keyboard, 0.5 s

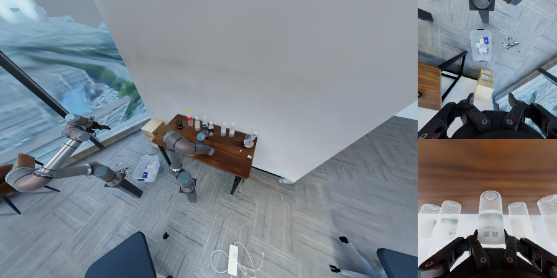R 24 1014 1043, 37 39 85, -92 0 40, 60. L -1076 863 875, 4 88 48, -100 1 6, 87. Camera 1125, 0 76 65, 100 0 0

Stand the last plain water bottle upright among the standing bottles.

R> f2 z22
